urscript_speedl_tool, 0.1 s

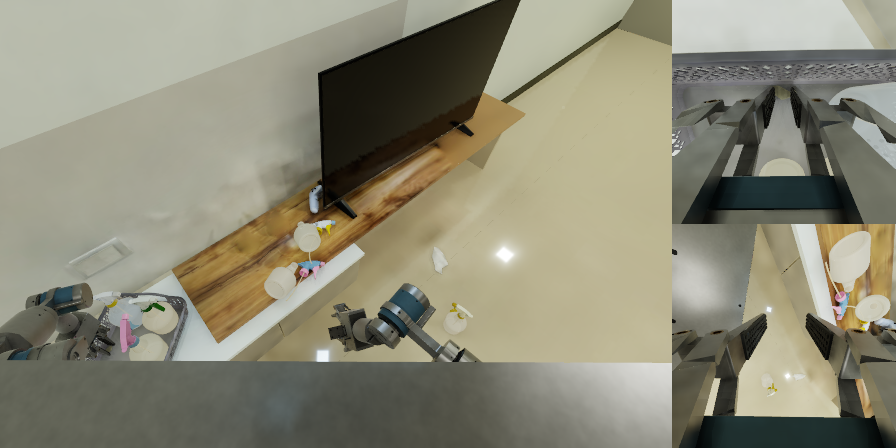R 11 882 292, -21 92 34, -24 -38 89, 53. L -708 1038 274, -14 99 1, 8 0 100, 21. Base. Camera 1041, 0 81 59, 100 0 0

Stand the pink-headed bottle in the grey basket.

speedl(in_tool([0.000, 0.000, 0.000, 0.00, 0.00, 0.00]), a=5) # right
rq_move(108) # right
speedl(in_tool([-0.027, 0.003, -0.003, 0.00, 0.00, 0.00]), a=5) # left
rq_move(201) # left
set_base([0.000, 0.000, 0.00])
